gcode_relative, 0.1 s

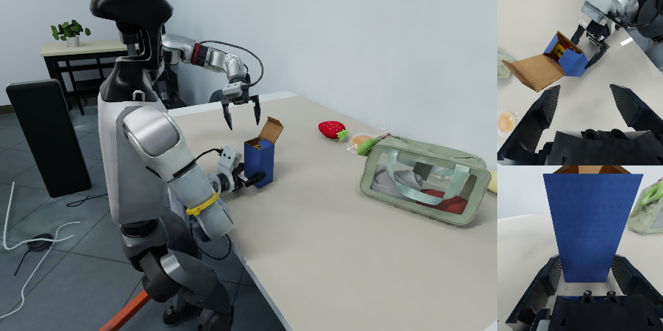R 279 8 43, 97 25 -5, 25 -97 1, 67. L 289 94 153, -10 -50 -86, -81 54 -22, 75. Camera -60 -638 483, 38 77 -50, 90 -45 0

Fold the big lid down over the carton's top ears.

T1 G91 G1 X0.0 Y0.0 Z0.0 A0.0 B0.0 C0.0 S59.8
T2 G91 G1 X1.3 Y0.5 Z-0.7 A-3.2 B1.4 C1.8 S75.2
